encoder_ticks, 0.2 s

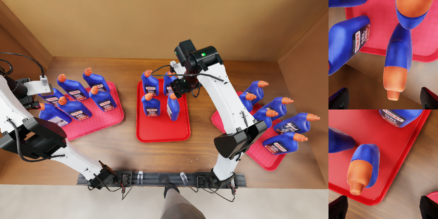R joints 26 111 124 -89 1 -4, 356 -78 256, 19 10 -98, 49 -87 1, 72. L joints 46 119 132 -91 -1 110, 300 551 253, 16 17 -97, -87 -44 -22, 72. Camera 5 6 811, 42 -1 -91, 1 -100 1
2340,3315,3455,1031,2060,2000,72,2571,3397,3555,1013,2037,3299,72

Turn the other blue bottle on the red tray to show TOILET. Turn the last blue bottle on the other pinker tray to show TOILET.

2393,3395,3645,959,2057,2094,72,2587,3415,3661,956,2036,3309,72
